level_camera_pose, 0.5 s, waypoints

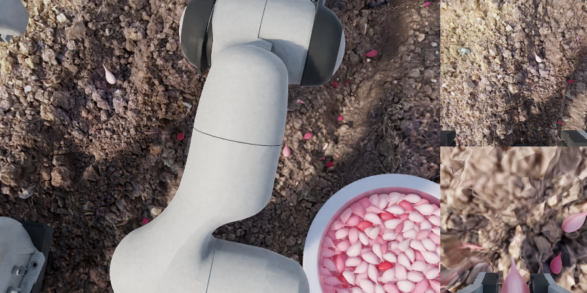R 147 1171 626, -1 100 1, 91 0 41, 24. L -382 742 389, 0 100 -2, 99 0 -14, 78. Camera 1161, 0 96 26, 100 0 0
R537793406499600501591500541024 L405685347500600498599500486078

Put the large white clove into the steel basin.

R537788406500600500591500542019
